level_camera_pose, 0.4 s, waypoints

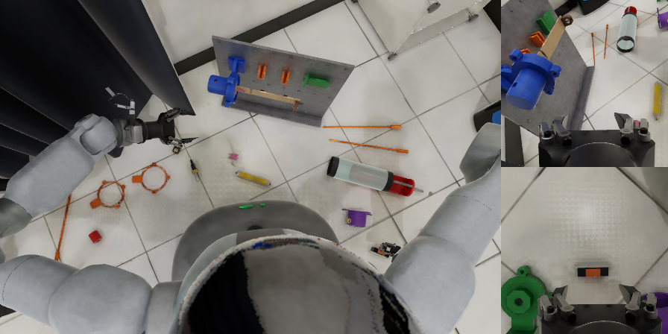R 489 1169 -84, 0 100 0, -93 0 37, 77. L -173 975 312, 74 62 28, 2 39 -92, 71. Camera 1268, 0 98 18, 100 0 0
R622792229500600500407500537077 L457744328574562528502539408071

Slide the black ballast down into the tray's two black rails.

R621809229500600500407500537078 L457744328574561528502539408071
